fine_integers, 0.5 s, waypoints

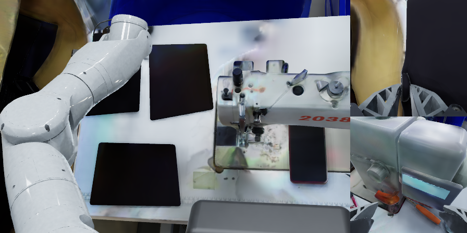R 259 -403 168, 75 32 -58, 40 -92 2, 79. L 547 456 27, 20 63 -75, 7 -77 -63, 9. Camera 3 -1 941, 40 21 -89, 10 -98 -19
25878,-40253,16828,-25915,-5580,-13423,7880,54737,45582,2692,-24386,-24,-2810,919

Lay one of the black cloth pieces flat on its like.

25878,-40253,16828,-25915,-5580,-13423,7880,54584,45108,3866,-24375,-46,-2830,2044
